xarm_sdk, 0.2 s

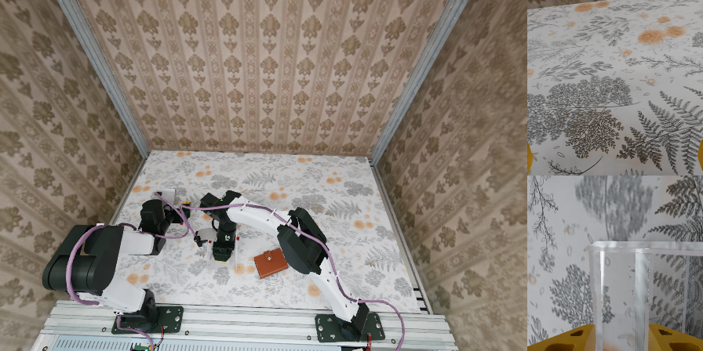R 191 106 51, -33 22 -92, 94 6 -33, 28. L 384 320 73, 91 7 -41, 3 -99 -11, 93. Camera -116 -40 837, 65 1 -76, 3 -100 1
right.set_servo_cartesian([191.5, 106.0, 50.9, -160.2, -13.1, 88.8])
right.set_gripper_position(251)
left.set_servo_cartesian([383.6, 320.1, 72.6, -164.9, -65.0, -12.3])
left.set_gripper_position(850)

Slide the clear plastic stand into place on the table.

right.set_servo_cartesian([193.2, 106.5, 53.9, -160.6, -13.6, 88.8])
left.set_servo_cartesian([383.6, 320.1, 72.7, -164.9, -65.0, -12.3])
